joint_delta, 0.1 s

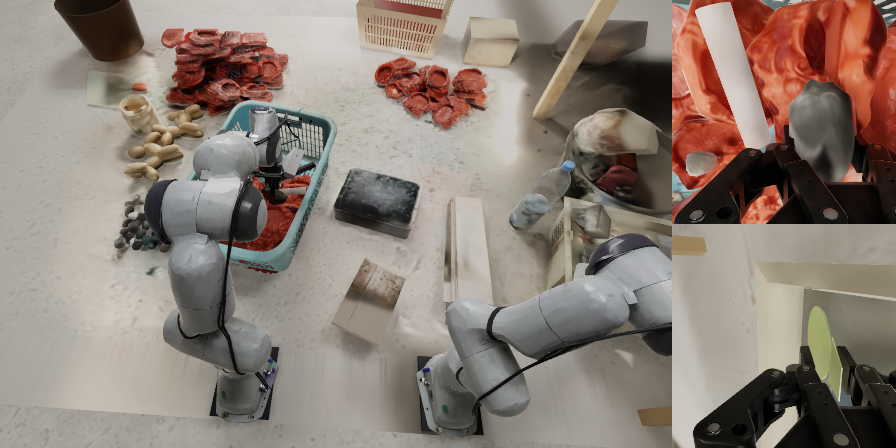R joints -72 29 -5 -105 -75 162 5, 172 -1045 171, -18 -69 -70, 18 68 -71, 24. L joints -15 16 13 -116 -3 121 -84, 546 284 148, -17 2 -99, -98 12 17, 45. Camera -199 13 1167, 53 4 -85, 6 -100 -1

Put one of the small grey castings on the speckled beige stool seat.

R514408506411516479490501 L499482501516505467497460
